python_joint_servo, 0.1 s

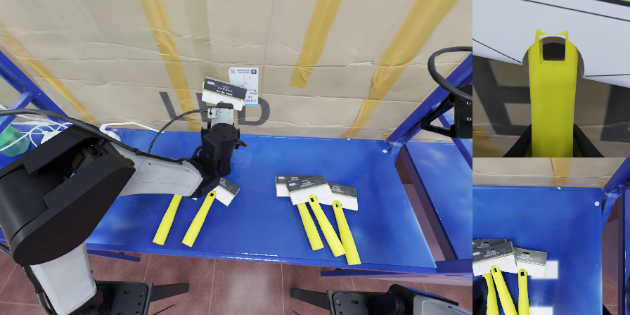R joints -12 77 98 -83 -6 -11, 278 -348 306, 49 1 -87, 1 -100 0, 98. L joints -41 119 57 46 -43 -7, 457 64 103, 98 5 -20, 4 -100 -7, 25. Camera 55 1 550, 52 3 -85, 3 -100 -1
right.servo_j([-0.209, 1.336, 1.717, -1.448, -0.111, -0.187])
right.gripper.move(0.098)
left.servo_j([-0.717, 2.084, 1.000, 0.806, -0.749, -0.117])
left.gripper.move(0.025)

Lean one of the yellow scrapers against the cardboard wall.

left.servo_j([-0.712, 2.122, 1.023, 0.859, -0.733, -0.129])
left.gripper.move(0.021)
